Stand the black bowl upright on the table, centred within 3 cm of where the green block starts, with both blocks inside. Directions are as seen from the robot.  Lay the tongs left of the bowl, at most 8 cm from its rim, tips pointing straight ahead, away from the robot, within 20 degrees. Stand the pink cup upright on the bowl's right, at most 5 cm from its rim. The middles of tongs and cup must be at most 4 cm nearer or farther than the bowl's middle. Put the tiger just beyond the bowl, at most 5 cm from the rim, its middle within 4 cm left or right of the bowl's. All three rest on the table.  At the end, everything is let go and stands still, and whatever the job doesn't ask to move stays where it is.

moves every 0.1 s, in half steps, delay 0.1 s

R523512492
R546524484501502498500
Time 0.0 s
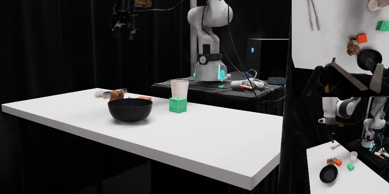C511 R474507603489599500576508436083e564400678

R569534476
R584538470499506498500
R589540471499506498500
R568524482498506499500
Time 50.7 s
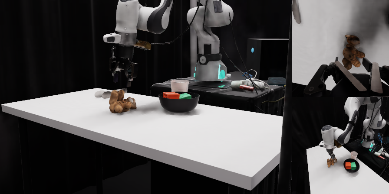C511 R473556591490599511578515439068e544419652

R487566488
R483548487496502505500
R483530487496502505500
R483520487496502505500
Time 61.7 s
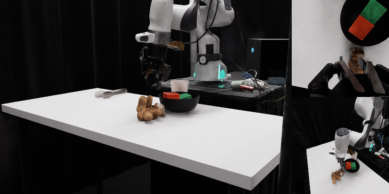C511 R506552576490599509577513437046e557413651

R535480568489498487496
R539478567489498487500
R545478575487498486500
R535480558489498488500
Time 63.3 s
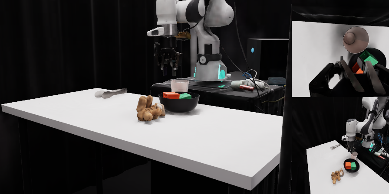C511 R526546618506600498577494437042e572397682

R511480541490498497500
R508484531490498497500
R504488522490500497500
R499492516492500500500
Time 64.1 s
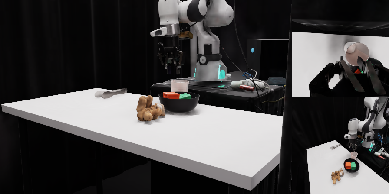C511 R530546627509600496577491437042e576396690

R493490504494500500500
R490488499494500500500
R487486494493500502500
R487486494493500502500
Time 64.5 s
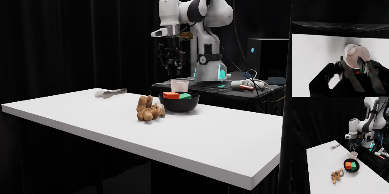C511 R531546629509600496577491437042e577396691

R487488494494500500500
R487488494494500500500
R489488495
R491492493
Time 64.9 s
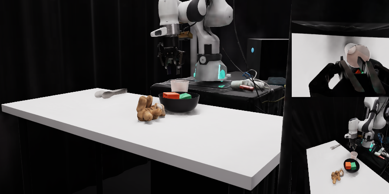C511 R530545629509599494577489437042e577396691

R497494495
R502498494
R503502497
hold
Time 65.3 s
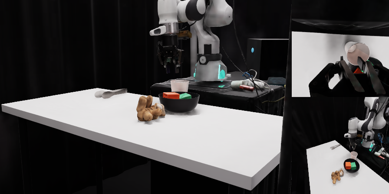C511 R529544628509599493577489438042e578396692

hold
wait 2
R497528497
R493554494
R493578494
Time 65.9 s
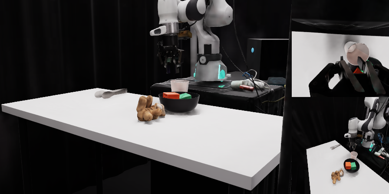C511 R529545628508599492577488437042e576396690

R497596497
R501582496
R502566494
R499546487
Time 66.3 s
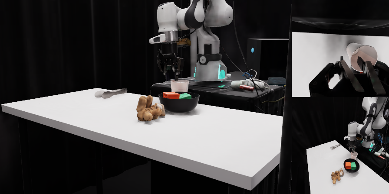C511 R529556629509599493577488437042e570398681

R498530485
R498520485
R499514487499498502460
R499512487499498502460
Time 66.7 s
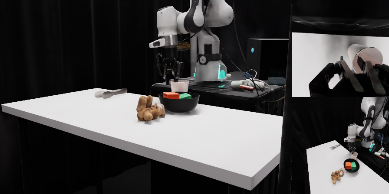C511 R529558629509599493577488437041e568399677

R501512488502498501460
R501512490502498501475
R503512490502498501490
R502512492
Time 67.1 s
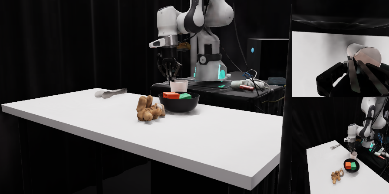C511 R529558628509599492577488438004e568399677

R501512496
R500512500
R499512502
R499512502
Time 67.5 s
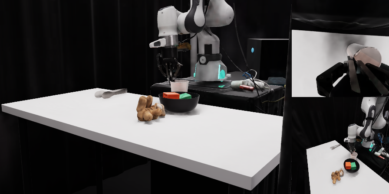C511 R529558627509599492578488438003e568399677

R499512502
R499512502
R499496502
R501482504
R502458507
R504436509
R505438510
R504446509
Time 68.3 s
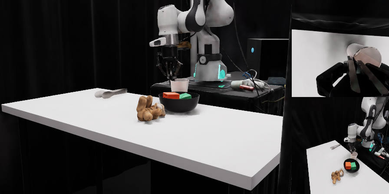C511 R529556626508599493578489439004e569398678

R502462513
R503476520
R504484522
R504484522
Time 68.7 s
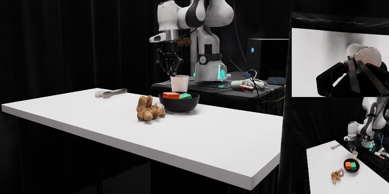C511 R529552626509599493578489439003e572397683

R503484518
R501484513
R500488506
R499494504
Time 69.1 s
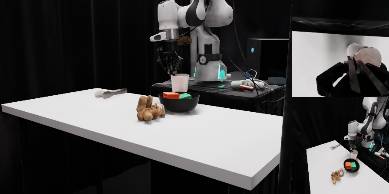C511 R530550628509599493578489438003e573397685

hold
hold
R499506498
R499504498
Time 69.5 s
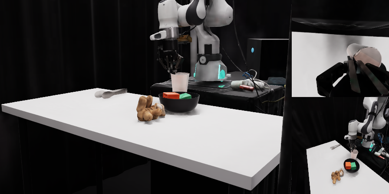C511 R530550628509599493578489438003e574396687

R499504498
R499504498
R499504498
R499504498
R499504498
R499476498
R497448497
R478406490
R461370483
R438382476
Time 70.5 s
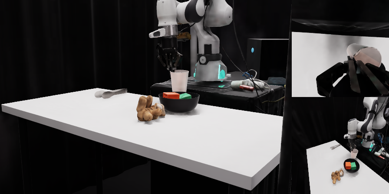C511 R527543628510599495578489438003e577396691

R423410472
R415446471
R436478477
R434508477
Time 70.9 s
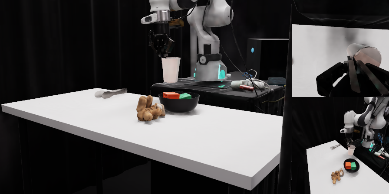C511 R516530624507599493576490436003e580396695

R427528473
R415540469501494498496
R427536471
R434554469
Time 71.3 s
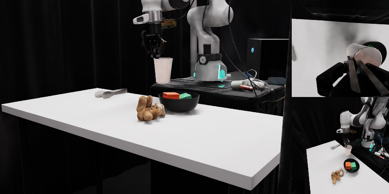C511 R507533622508600494577490436003e573397688

R443570467
R447580466
R457572469
R466570474
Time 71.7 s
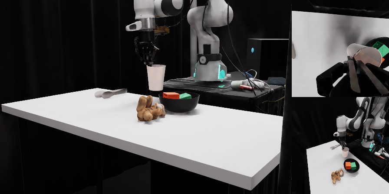C511 R501542620508600496577491437003e564399679

R475562478
R483554480494498500496
R488546484494498500496
R490538483494498500496
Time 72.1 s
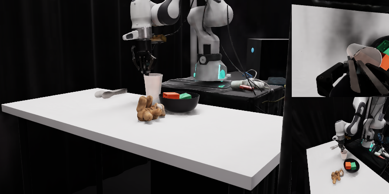C511 R499551619509600496577491437003e558403672

R490530483494498500496
R494524484494498500496
R496522484494498500496
R500522485494498500496
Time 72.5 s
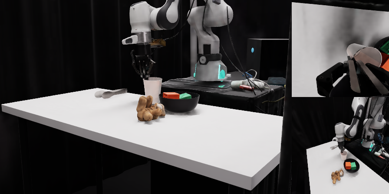C511 R498555620509600496577491437003e556404669

R499522487493498502496
R499520487493498502496
R499514487493498502496
R499510489494498500496
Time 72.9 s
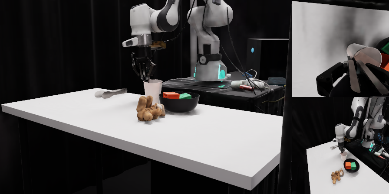C511 R499557620509600496577491437003e555405668

R499506489494498500496
R499504489492498500496
R499504487492498500496
R499504489494498500496
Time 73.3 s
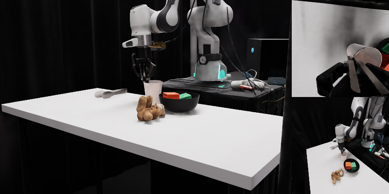C511 R499557619509599494577489437003e554405668

R500504494
hold
hold
hold
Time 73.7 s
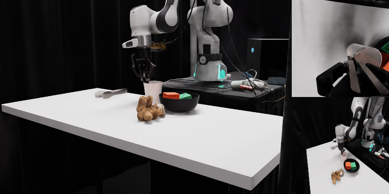C511 R499558618509599493578489438003e554406667

hold
hold
R499498502500500500532
R499498502500500500532
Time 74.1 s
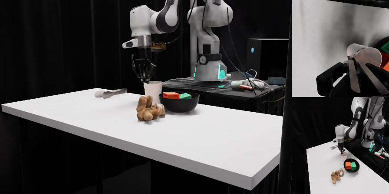C511 R499558618509599493578488438004e554406667

R499498502500500500532
R500498500500500500519
R500498500500500500507
hold
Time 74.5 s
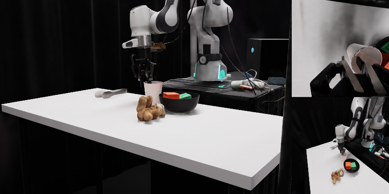C511 R499558618509599493578489438035e554405668

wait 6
R500470500
R500440500
R485426523501500502513
R474422549504500501513
R470434562506500502512
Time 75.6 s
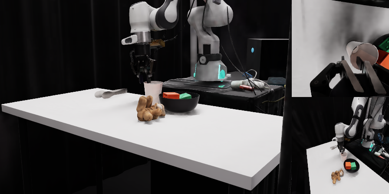C511 R496551618508599492578489439048e556404671

R463464577508502502513
R459490584508500502513
R456510589508498502511
R466514574508496500500
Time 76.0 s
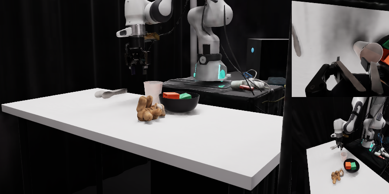C511 R489547628506600492577490437061e558402676

R462518574508496500512
R458522575508496502513
R450526581510496503512
R455524568508496502500
